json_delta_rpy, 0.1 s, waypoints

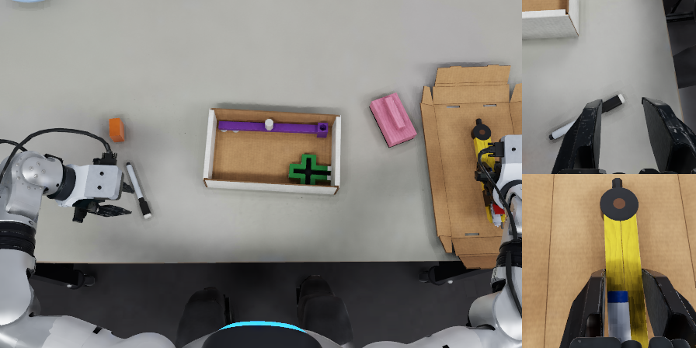R 352 -384 41, 66 0 -75, 4 -100 2, 26. L 257 227 100, -2 -61 -79, -100 4 -1, 30. Camera 60 6 938, 28 1 -96, 3 -100 0

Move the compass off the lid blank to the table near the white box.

{"right": {"position": {"x": -21.1, "y": 39.4, "z": 40.0}, "rotation": {"roll": 0.8, "pitch": -1.0, "yaw": 0.0}, "grip": 0.00}, "left": {"position": {"x": 0.7, "y": 1.0, "z": 0.0}, "rotation": {"roll": 0.1, "pitch": 0.0, "yaw": -0.8}}}
